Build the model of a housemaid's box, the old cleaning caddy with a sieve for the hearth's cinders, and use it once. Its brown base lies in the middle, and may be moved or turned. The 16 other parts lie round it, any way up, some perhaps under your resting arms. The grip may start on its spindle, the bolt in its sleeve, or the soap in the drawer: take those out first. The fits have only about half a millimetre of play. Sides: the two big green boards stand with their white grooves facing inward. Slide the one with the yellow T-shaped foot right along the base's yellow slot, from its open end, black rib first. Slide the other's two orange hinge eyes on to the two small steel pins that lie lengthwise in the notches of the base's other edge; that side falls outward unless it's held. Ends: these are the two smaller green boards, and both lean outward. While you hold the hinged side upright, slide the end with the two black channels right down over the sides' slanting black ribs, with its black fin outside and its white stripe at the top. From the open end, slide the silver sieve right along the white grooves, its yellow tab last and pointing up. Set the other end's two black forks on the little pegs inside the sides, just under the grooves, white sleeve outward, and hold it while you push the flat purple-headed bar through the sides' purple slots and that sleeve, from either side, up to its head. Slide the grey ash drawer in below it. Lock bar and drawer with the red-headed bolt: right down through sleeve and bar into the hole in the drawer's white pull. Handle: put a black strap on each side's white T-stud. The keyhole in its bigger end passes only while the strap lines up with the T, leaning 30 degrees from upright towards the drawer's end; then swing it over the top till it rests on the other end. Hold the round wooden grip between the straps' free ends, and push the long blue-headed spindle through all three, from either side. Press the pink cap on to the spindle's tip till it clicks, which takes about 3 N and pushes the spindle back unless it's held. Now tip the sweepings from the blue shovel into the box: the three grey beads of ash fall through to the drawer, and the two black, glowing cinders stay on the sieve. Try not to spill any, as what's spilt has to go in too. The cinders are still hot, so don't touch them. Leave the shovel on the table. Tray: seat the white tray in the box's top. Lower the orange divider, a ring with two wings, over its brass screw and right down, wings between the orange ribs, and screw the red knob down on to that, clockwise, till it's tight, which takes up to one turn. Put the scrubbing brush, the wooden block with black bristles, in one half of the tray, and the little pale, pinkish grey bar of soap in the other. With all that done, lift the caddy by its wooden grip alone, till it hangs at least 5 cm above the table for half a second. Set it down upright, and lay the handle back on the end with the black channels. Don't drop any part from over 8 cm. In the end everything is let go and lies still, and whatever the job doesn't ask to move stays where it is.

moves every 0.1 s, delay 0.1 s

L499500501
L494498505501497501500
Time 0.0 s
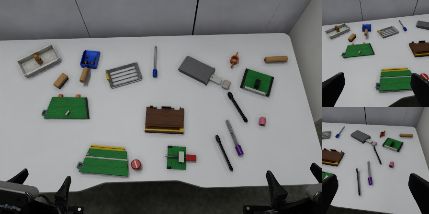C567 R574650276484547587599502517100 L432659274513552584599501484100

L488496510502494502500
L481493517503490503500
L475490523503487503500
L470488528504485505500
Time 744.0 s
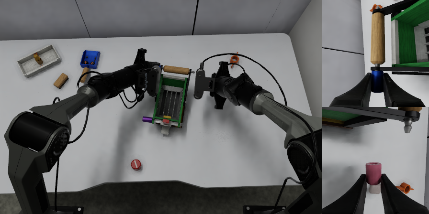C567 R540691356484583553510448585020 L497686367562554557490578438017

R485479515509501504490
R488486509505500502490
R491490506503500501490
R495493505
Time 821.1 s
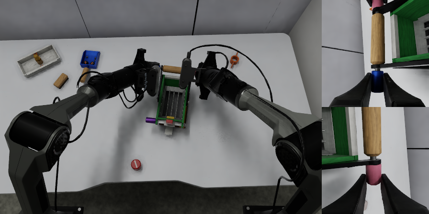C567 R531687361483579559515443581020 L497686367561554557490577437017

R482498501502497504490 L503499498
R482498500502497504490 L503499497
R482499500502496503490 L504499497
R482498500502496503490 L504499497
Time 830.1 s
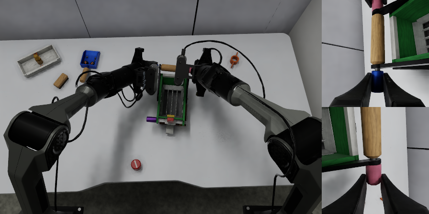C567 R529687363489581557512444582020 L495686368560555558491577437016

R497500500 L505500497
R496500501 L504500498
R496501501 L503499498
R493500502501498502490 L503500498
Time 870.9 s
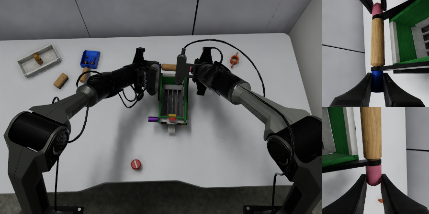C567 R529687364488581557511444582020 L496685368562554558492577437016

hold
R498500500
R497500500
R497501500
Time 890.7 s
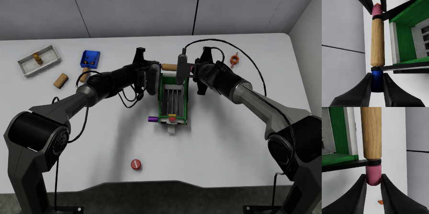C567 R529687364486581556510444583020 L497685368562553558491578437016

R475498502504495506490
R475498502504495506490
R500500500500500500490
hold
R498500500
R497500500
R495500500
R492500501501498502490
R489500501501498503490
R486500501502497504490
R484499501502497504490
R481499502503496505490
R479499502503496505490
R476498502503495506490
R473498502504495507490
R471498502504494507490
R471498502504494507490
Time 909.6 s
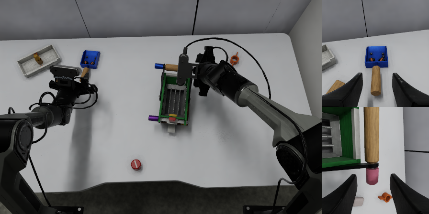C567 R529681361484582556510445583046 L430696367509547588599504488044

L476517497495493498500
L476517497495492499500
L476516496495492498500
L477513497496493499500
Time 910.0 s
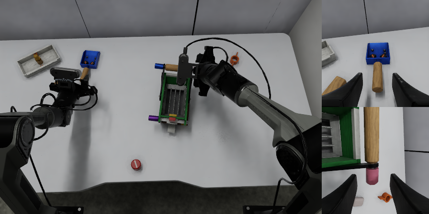C567 R529681361484582556510445583046 L429699367508548588599504489044

L478511496496493499500
L479510496496494499500
L479509496495494499500
L478509497495493498500
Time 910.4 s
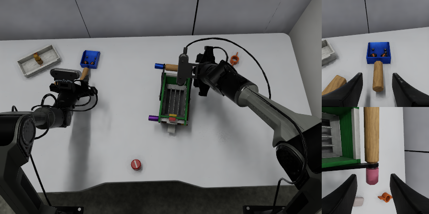C567 R529681361484582556510445583046 L429700367508547588599504489044

L479510497495494499500
L479510496495494499500
L479510496495494499500
L479509497495494499500
L479509497495494499500
L479509497495494499500
L479509496495494499500
L479509497495494499500
L483508497496495499500
L486508497496495499500
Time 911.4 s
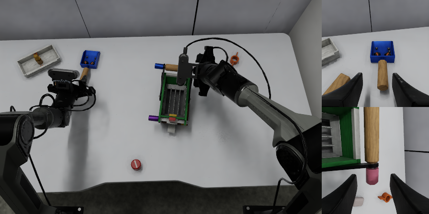C567 R529681361484582556510445583046 L427700366506548588600504491044

L487508497496496499500
L487507497496496499500
L487507497496496499500
L487507497496496499500
L487507497496496499500
L487507497496496499500
L490506498497496499500
L494504499498498499500
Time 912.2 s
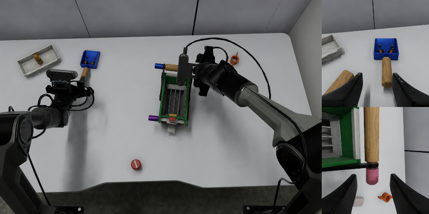C567 R529681361484582556510445583046 L424701366504550587600504493044

L497502500
L498500501
hold
hold
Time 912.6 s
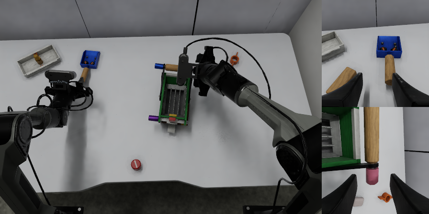C567 R529681361484582556510445583046 L423702365503551586600503494044

L504499501500501499500
L512499502501504499500
L515499502501505499500
L512498502501505499500
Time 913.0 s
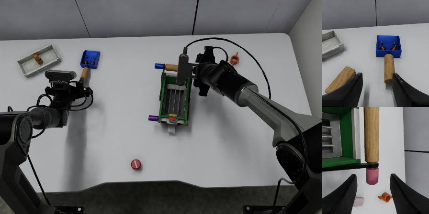C567 R529681361484582556510445583046 L424702365504551586600502494044

L509498502501504499500
L506497502
L504497502
L503497502
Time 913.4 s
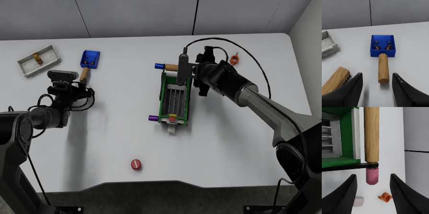C567 R529681361484582556510445583046 L426703365508551585600501490044

L503497502
L502497502
L502497502
L502497502
L502497502
L502497502
L502498502
L502498502
L502498502
L502497502
R501501500 L502497502
R502502501 L501498502
R502501501 L502498502
R502501501 L502498502
R502501501 L501498502
R502501501 L501498502
R502501501 L501498502
L501498502
L501498502
L501498502
L501498501
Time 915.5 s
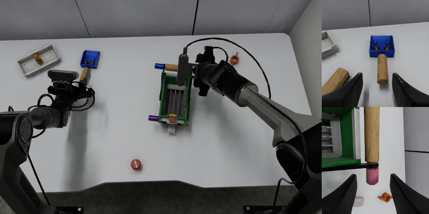C567 R529681361484582556509445583046 L426702365508551586599501490044

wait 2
L504504510
L507507517
L507509518
L506510515500500500500
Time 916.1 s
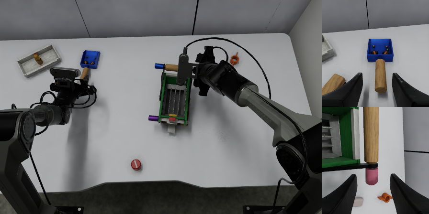C567 R529681361484581556510445583046 L428703369509550586599501489044

L503510512
L502510510
L502508509
L501507506498500500500
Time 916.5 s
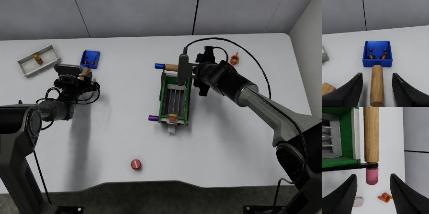C567 R529681361484581556510445583046 L430705374510549587599501488044

L501506505
L500506506
L500507506
L500507505
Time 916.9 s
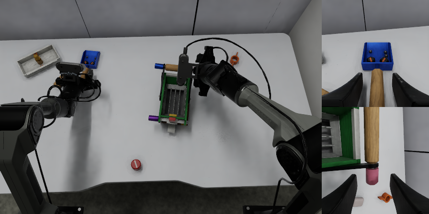C567 R529681361484581556510445583046 L430707376510549587599501488044

L500506502
L500505500
L500503499
L500503499
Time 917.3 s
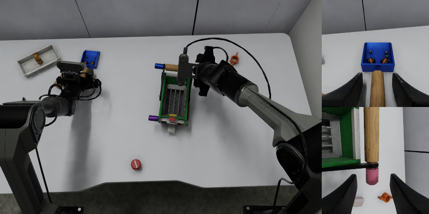C567 R529681361484581556510445583046 L430708377510549587599501488044

L500503498
L500503498
L500503499
L500503499
L500503498
L500503498
L500503498
L500503498
L500503498
L500502499499500500460
L500502499499500500460
L500501499500500500471
L500501499500500500484
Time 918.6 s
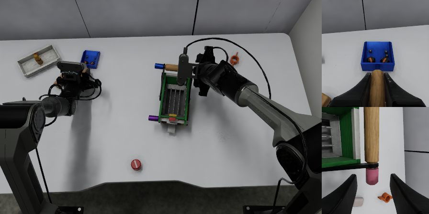C567 R529681361484581556510445583046 L430708377510550586599500488018

L500501499500500500484
L500502499500500500484
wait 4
R512494504504504503500 L500490499
R525486509508508506500 L501480499
R527484510509509506500 L501478499
R531477510512509508500 L507468497501501499490
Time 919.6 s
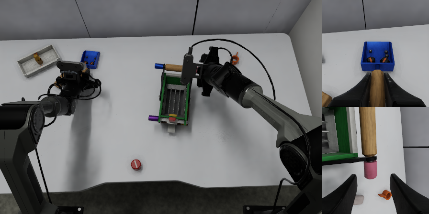C567 R533681362484579559515443581046 L430707377510551585599501488018

R533475507513509510500 L512460496501503499490
R526478505511507509500 L512465496501503499490
R526478502510507510500 L516465493502505499490
R527478498511506512500 L520464489502506499490
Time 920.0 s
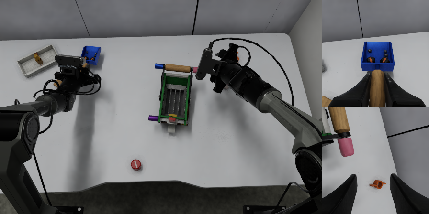C567 R544676364484571569529436572046 L433698376512551585599500486018

R522480497509505511500 L519468490501505499490
R522481492509504512500 L520465488501505500490
R521481486508503514500 L520463485501506500490
R517484486507503513500 L516468486502505500490
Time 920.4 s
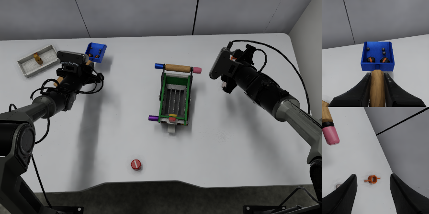C567 R552671362480562576541435564046 L439689372517552584598499480018

R514486481505501515500 L514465486502504501490
R512489475503500516500 L513462484502503502490
R509491476502499514500 L511466486
R504495471499498515500 L511462487502501502490
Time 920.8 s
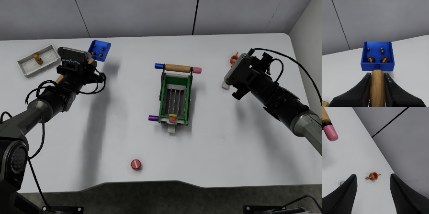C567 R557668355473554579553440560046 L444679368521551583597501475018

R502498466498497516500 L511459487502500503490
R501499470497498514500 L509464490501500503490
R498502467496497514500 L514463489501503501490
R496504464494497515500 L520461487502505499490
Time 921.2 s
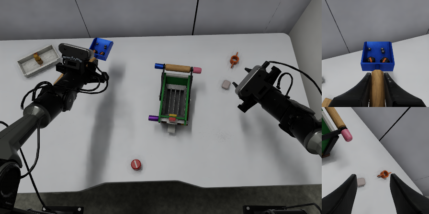C567 R559668345463551577561451562046 L448670363520553582596505474018

R496504467494497513500 L519464489502505498490
R493506466492497512500 L523466487502508497490
R492507463491497512500 L525467485502511496490
R493507467492498511500 L524471486502511496490
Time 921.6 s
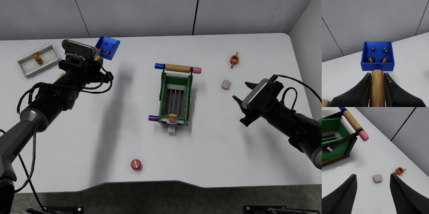C567 R558670334453551572566466567046 L454663359525555580595504468018

R492509465491497511500 L526479484501514496490
R491510463489497511500 L528487482500516497490
R492509467490498510500 L524491483499514498490
R490510465489498510500 L524494483500515499490
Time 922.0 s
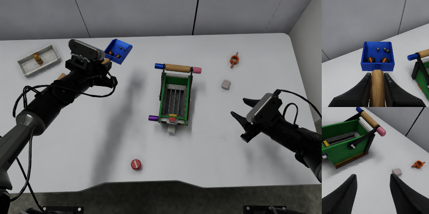C567 R555673323445552565568482571046 L462660354538555574589501454018

R490511462488498510500 L525496481501516498490
R491510467489498508500 L523496484501515498490
R494506479493499505500 L527495482503517497490
R497502491497499502500 L530494480504519495490
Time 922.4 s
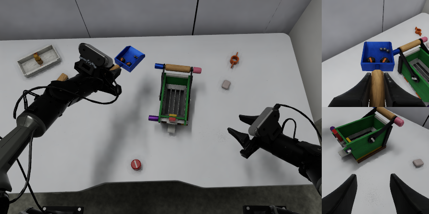C567 R553677312438553558568499573046 L469661349549556567580500441018

R499500497 L535496477504523496490
L537497477503524496490
L528498482501517496490
L524499483501516497490
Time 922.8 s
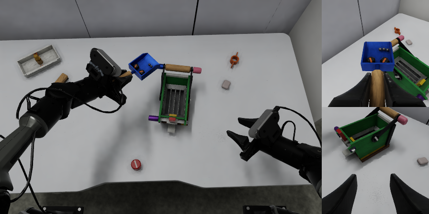C567 R552677311437553557568501574046 L478661344563553556566501425018

L522498484501514497490
L523499484500515497490
L519497487500511497490
L516495488500510497490
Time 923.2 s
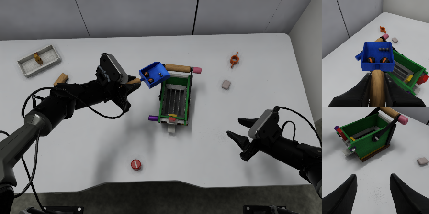C567 R552677311437553557567500574046 L484664339571553547555501416018

L514493490501509497490
L514493490501509496490
L514493491502509497490
L513492492502508496490
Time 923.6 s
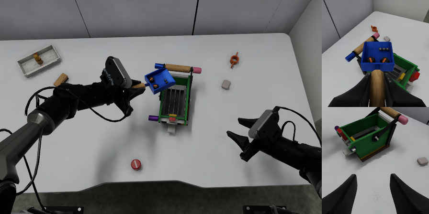C567 R552677310437553557567500574046 L487665336574553541548500412018

L513491492501508496490
L512491492501508496490
L511490493501506496490
L509490495501505497490
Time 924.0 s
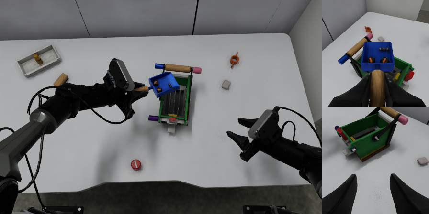C567 R552677310437553557567500574046 L489666335577553536543500410018

L507490497501503497490
L506490498501503497490
L505490498501503497490
L505490498501503497490
L505490498501503497490
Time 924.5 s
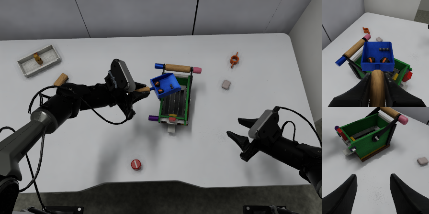C567 R552677310437553557567500574046 L490665334578552535541500409018

L504491498501502497490
L504491498501502497490
L504491498501502497490
L504491498501502497490
L504491498501502497490
L504491498501502497490
L504491498501502497490
L504491498501502497490
L503492499501502497490
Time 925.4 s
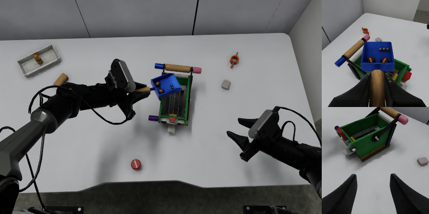C567 R552677310437553557567500574046 L490665334578552534540500409018

L503493500
L501495500
L500496501
L500497501
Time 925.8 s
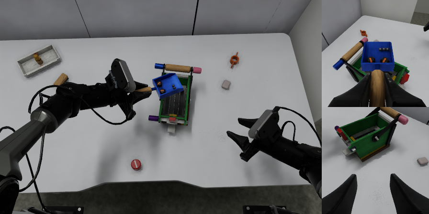C567 R552677310437553557567500574046 L491664333580551533539499408018

L500497501
L500497501
L500497501
L500497501
L500497501
L500497501
L500498500
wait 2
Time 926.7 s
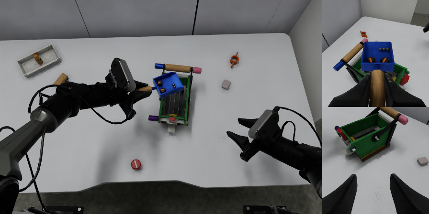C567 R552677310437553557567500574046 L491663334580550533539500408018

hold
L498504503500503503490
L497509506499506506490
L497514508499509508490
L496519508498510509490
L497521508497510509490
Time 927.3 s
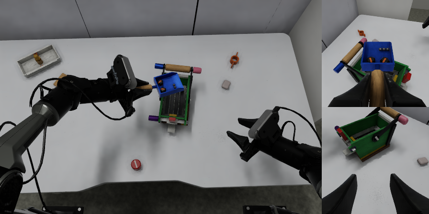C567 R552677310437553557567500574046 L491665336580553528532502405018

L497520507497510510490
L497520507497510510490
L497520507497510510490
L498518507497510510490
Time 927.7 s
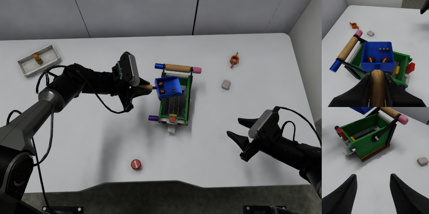C567 R552677310437553557567500574046 L491670338577561517520503402018

L499515506498510510490
L499512506499509510490
L500511506500509510490
L500510506501509510490
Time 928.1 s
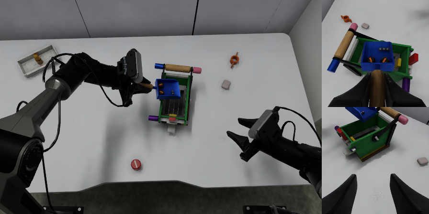C567 R552677310437553557567500574046 L491673341573568509509503400018

L502510504501510511490
L502510504501510511490
L502510504501510511490
L502509503502509511490
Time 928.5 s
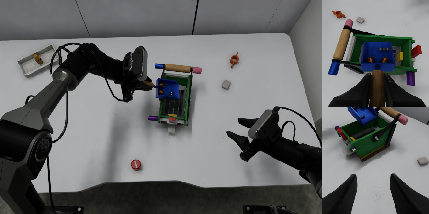C567 R552677310437553557567500574046 L492675343566575502497505400018

L502508502503507511490
L502505499505503511490
L502502497507500511490
L502499496508498511490
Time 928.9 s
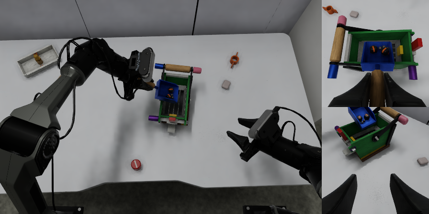C567 R552677310437553557567500574046 L493676343558582500488508401018

L502496497510497511490
L502497497510496511490
L501498497510496511490
L502499496510496511490
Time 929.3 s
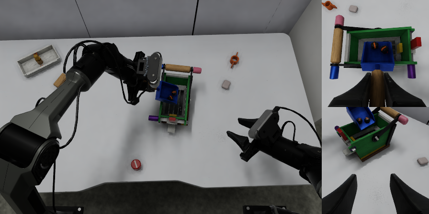C567 R552677310437553557567500574046 L494674341548587507488515402018

L502499496510496511490
L503499496511495511490
L503499496511495510490
L503499497511494510490
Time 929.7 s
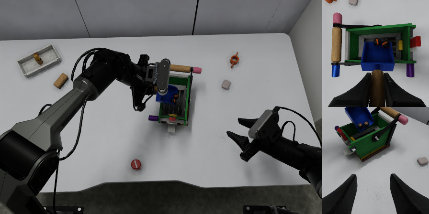C567 R552677310437553557567500574046 L495673339537592517488522403018

L504499497511494509490
L504498496511495509490
L504498496511495509490
L505498496512495509490
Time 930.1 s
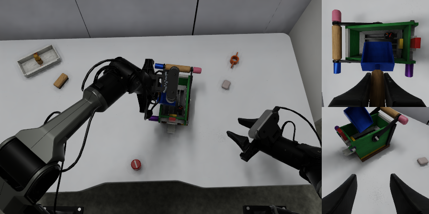C567 R552677310437553557567500574046 L497672336525593526490530405018

L505499497512495510490
L503499499509497507490
L502499499508497506490
L502500498508497507490
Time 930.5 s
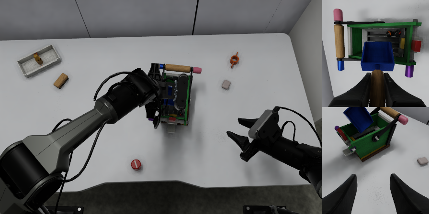C567 R552677310437553557567500574046 L499672334516592536491538408018

L502501498507498506490
L503501498508498507490
L503502497508498508490
L503503498507498507490
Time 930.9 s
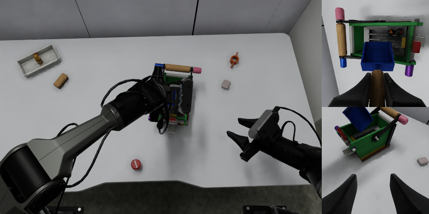C567 R552677310437553557567500574046 L500671333509590542491543410018

L502503500505499505490
L501502502504500503490
L501502503503500501490
L501501503
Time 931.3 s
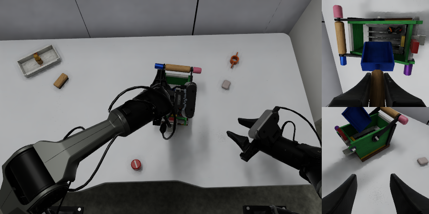C567 R552677310437553557567500574046 L500671332504589545491545411018

L501502503
L501502503
L501502503
L501502503
L502502503
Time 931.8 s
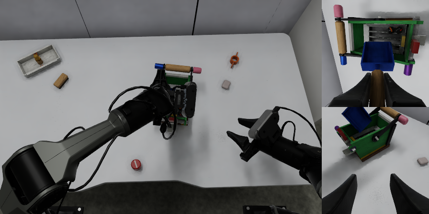C567 R552677310437553557567500574046 L500671332503589545492545411018

L502502503
L502502501
L502502501
L502502501
